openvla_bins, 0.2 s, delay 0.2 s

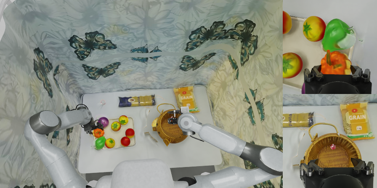R 226 167 1189, -1 10 99, 100 -7 1, 88. L -317 277 1353, 14 52 84, -94 34 -5, 77. Camera 1386, -2 -41 -91

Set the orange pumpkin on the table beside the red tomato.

128 128 128 128 128 128 255 123 109 96 129 128 128 104
